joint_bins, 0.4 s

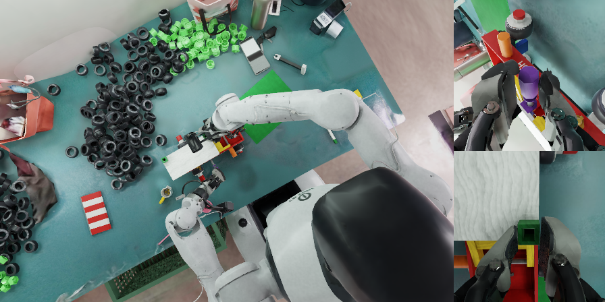R joints 5 -96 -35 -58 1 -26 31, 429 152 136, -1 47 -88, 100 2 0, 21. L joints 108 -73 -99 -111 -161 5 71, 277 182 106, 30 -73 -62, -2 64 -77, 18. Camera 296 130 1265, 4 -2 -100, -48 -88 0

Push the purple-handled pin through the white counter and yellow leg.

128 128 128 128 128 128 128 0 124 128 129 131 128 129 128 0
